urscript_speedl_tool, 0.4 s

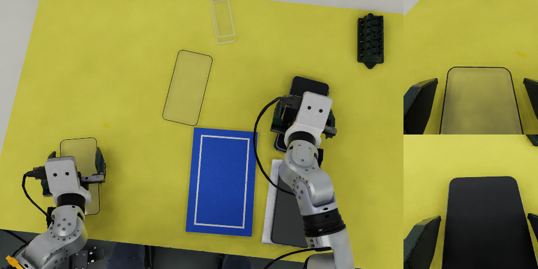R 200 951 249, 21 57 79, 96 1 -26, 79. L -237 950 153, -8 49 87, 100 0 10, 79. Camera 976, 0 98 20, 100 0 0

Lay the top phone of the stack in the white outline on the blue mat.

speedl(in_tool([0.000, -0.001, 0.000, 0.00, 0.00, 0.00]), a=5) # right
rq_move(63) # right
speedl(in_tool([0.000, 0.000, 0.000, 0.00, 0.00, 0.00]), a=5) # left
rq_move(0) # left
